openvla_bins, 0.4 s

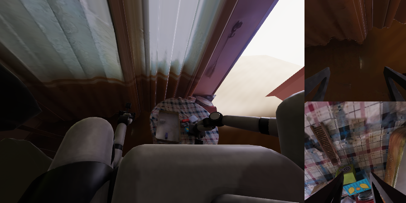R 305 257 649, -2 69 72, -97 -19 16, 43. L -223 117 784, -14 -3 99, 97 18 14, 89. Base. Camera 722, 0 -70 -72

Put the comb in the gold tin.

150 138 118 128 107 104 123 128 128 128 128 128 128 254 128 128 128
